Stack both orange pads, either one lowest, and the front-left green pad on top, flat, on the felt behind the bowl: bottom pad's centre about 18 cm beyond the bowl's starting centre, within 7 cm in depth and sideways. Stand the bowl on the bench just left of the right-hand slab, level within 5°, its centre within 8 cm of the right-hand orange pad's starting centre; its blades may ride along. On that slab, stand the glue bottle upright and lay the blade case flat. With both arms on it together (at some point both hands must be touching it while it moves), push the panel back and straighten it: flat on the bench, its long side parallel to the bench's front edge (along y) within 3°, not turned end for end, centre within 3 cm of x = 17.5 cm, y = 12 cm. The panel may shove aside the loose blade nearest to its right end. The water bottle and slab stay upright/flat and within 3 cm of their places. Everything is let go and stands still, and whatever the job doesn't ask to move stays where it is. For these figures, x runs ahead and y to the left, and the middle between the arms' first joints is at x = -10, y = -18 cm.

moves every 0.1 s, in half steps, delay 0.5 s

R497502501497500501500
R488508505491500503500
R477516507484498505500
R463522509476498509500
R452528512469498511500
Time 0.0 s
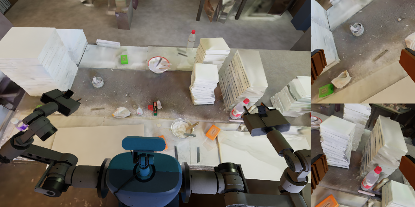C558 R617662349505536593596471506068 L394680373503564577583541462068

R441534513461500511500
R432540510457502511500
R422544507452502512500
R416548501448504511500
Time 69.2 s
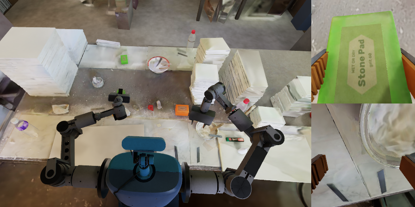C558 R572745361500599489593496465068 L447749419493571570598519491054

L619508315496562492500
L547500412499526497500
L523500455500514500500
L510500482
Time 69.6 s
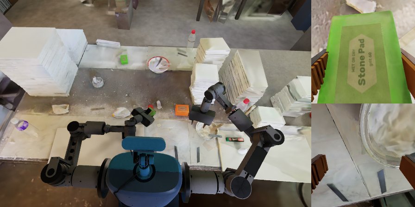C558 R572745361500599489593496465068 L497756383536574557572517433054

hold
hold
hold
hold
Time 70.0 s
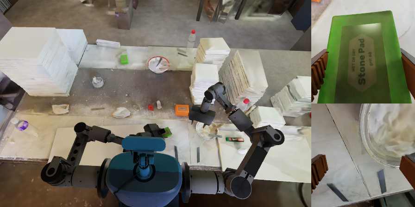C558 R572745361500599489593496465068 L519757350558573537541513410054

L501504498501504490500
L503508497500506479500
L501518498500504485500
L500524500
L500524500
L500524500
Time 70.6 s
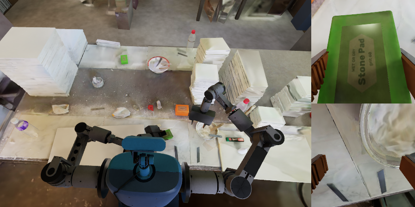C558 R572745361500599489593496465068 L520757348559572535539513409054

L500520500
L500514500
L500510500
L500510500
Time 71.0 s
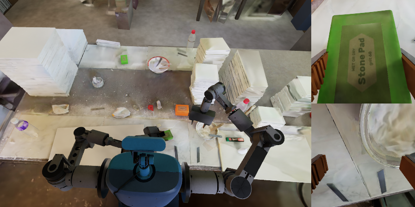C558 R572745361500599489593496465068 L520761348566567534537510408054

L500506500500500500514
L500502500500500500514
L500500500500500500506
hold
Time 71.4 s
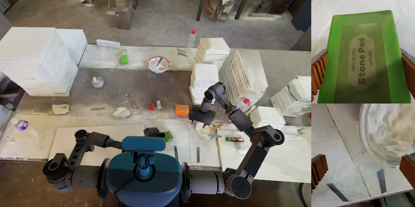C558 R572745361500599489593496465068 L520764348566567534537510408054

hold
hold
L500488500
L500478500
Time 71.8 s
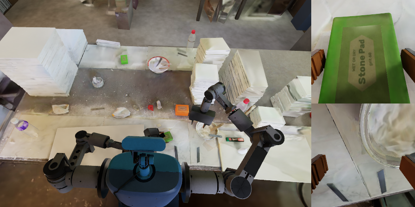C558 R572745361500599489593496465068 L520765348566567534537510408068

L500474500
L500474500
L500472500
L500472500
L494480500492506504500
L490486499485510508500
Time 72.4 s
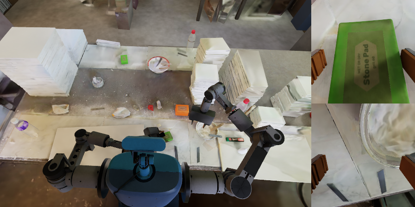C558 R572745361500599489593496465068 L520763348566567534538510408068

L487486502482510509500
L487488502481512509500
L493492502489506503500
L499496502
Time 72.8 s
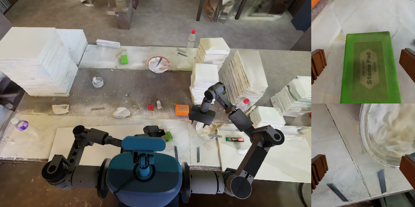C558 R572745361500599489593496465068 L520758348566568533536510407068

hold
hold
hold
L494500505501500503500
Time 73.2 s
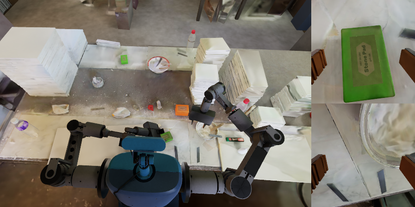C558 R572745361500599489593496465068 L517755348563575519528500404068

L480500523503498505500
L459502550508494509500
L437500574511490512500
L414498594514488515500
L389496608515486519500
L363492614516484524500
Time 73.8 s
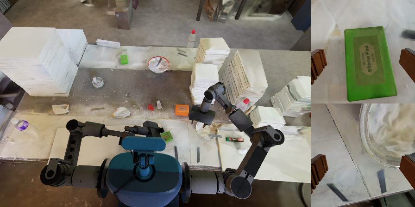C558 R572745361500599489593496465068 L516755349563575519528501404068

L340488615514484528500
L318482611512482529500
L297478600509480530500
L277474583506478533500
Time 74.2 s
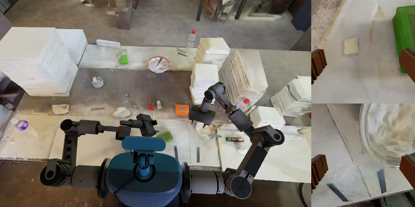C558 R572745361500599489593496465068 L501755366553579530534512407068

L263472560502478534500
L255472532496478532500
L253472504491478529500
L257474474486480525500
